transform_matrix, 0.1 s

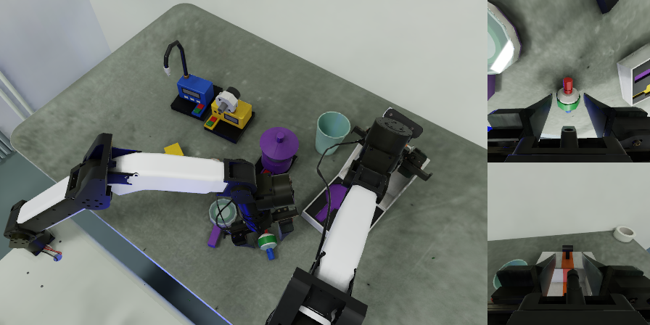R 610 -270 194, 87 -13 -48, -15 -99 0, 48. L 313 -140 25, -3 -32 -95, 74 -65 19, 61. Camera 80 -241 821, 40 29 -87, 59 -81 0
right matrix: 0.479 -0.146 0.865 0.610 -0.068 -0.989 -0.130 -0.270 0.875 0.004 -0.484 0.194; gripper: 0.048
left matrix: 0.674 0.738 -0.032 0.313 0.692 -0.646 -0.322 -0.140 -0.258 0.195 -0.946 0.025; gripper: 0.061

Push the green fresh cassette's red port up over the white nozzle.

right matrix: 0.479 -0.146 0.866 0.610 -0.067 -0.989 -0.130 -0.270 0.875 0.004 -0.484 0.194
left matrix: 0.675 0.737 -0.030 0.314 0.692 -0.647 -0.320 -0.139 -0.256 0.195 -0.947 0.023; gripper: 0.031
